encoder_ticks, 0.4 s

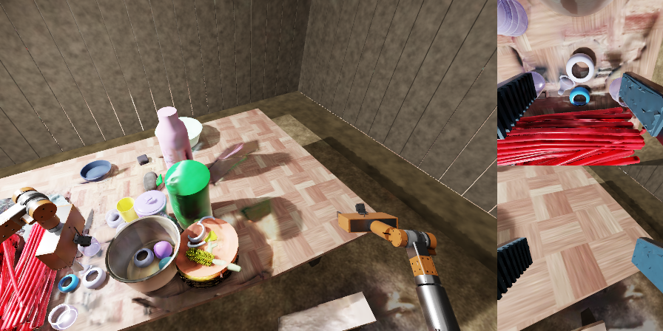R joints 110 -78 -87 -78 15 52 -9, 599 -392 130, 74 0 -68, 2 -100 3, 88. L joints -102 -47 117 -106 -43 96 46, 414 534 163, 0 2 -100, -97 -23 -1, 76. Torso joints 229. Base. Camera 58 2 885, 73 0 -68, 1 -100 0
3303,1161,1059,1163,2221,2635,1949,88,883,1515,3381,840,1560,3138,2570,76,229,0,0,2048

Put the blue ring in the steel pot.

3303,1161,1059,1163,2221,2635,1949,88,916,1515,3382,994,1646,3063,2560,76,229,0,0,2048
